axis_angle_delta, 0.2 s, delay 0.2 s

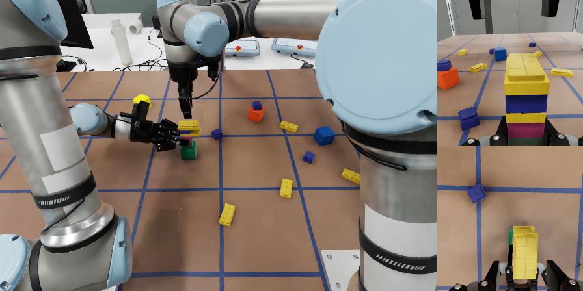R 468 95 191, -1 -1 -100, -100 -4 1, 50. L 460 110 81, 1 -97 -26, -100 -1 -1, 32. Camera -138 6 668, 69 0 -72, -1 -100 -1

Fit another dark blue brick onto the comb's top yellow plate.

right position: 7.4 -7.1 -6.6; rotation: 0.02 -0.02 1.00 19.2; gripper: 5.0
left position: 0.0 0.0 0.0; gripper: 0.0
